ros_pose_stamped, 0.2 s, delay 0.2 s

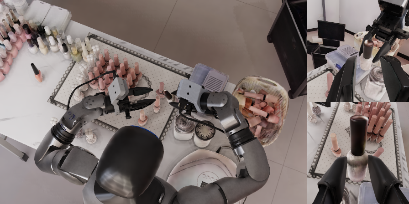R 292 10 157, -3 84 -55, 99 10 10, 25. L 263 68 193, 59 -80 -6, -79 -59 14, 29. Camera -163 -116 1320, 34 14 -93, 38 -93 0
right_pose: {position: {x: 0.2921, y: 0.0098, z: 0.1575}, orientation: {x: -0.573, y: -0.668, z: -0.350, w: 0.321}}
right_gripper: {position: 0.0254}
left_pose: {position: {x: 0.2631, y: 0.0678, z: 0.1928}, orientation: {x: 0.670, y: -0.281, z: 0.590, w: 0.352}}
left_gripper: {position: 0.0289}

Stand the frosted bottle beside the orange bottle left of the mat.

right_pose: {position: {x: 0.2921, y: 0.0100, z: 0.1575}, orientation: {x: -0.572, y: -0.668, z: -0.351, w: 0.321}}
right_gripper: {position: 0.0000}
left_pose: {position: {x: 0.2621, y: 0.0640, z: 0.1937}, orientation: {x: 0.666, y: -0.283, z: 0.590, w: 0.358}}
left_gripper: {position: 0.0294}
